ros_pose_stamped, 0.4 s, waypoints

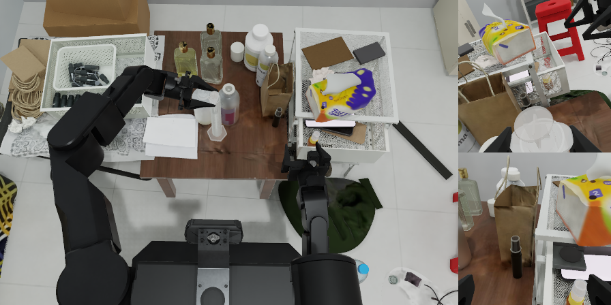R 404 -236 206, 98 8 -17, 8 -100 1, 84. L 535 18 254, -12 -97 -23, -95 18 -26, 40. Camera -17 -23 1233, 36 -1 -93, 0 -100 1
right_pose: {position: {x: 0.4037, y: -0.2362, z: 0.2061}, orientation: {x: -0.766, y: -0.034, z: -0.642, w: 0.023}}
right_gripper: {position: 0.0845}
left_pose: {position: {x: 0.5348, y: 0.0183, z: 0.2540}, orientation: {x: 0.435, y: -0.652, z: 0.468, w: 0.408}}
left_gripper: {position: 0.0404}

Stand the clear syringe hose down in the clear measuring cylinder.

right_pose: {position: {x: 0.4037, y: -0.2362, z: 0.2061}, orientation: {x: -0.765, y: -0.034, z: -0.642, w: 0.023}}
right_gripper: {position: 0.0838}
left_pose: {position: {x: 0.5352, y: 0.0162, z: 0.2506}, orientation: {x: 0.439, y: -0.653, z: 0.464, w: 0.407}}
left_gripper: {position: 0.0204}
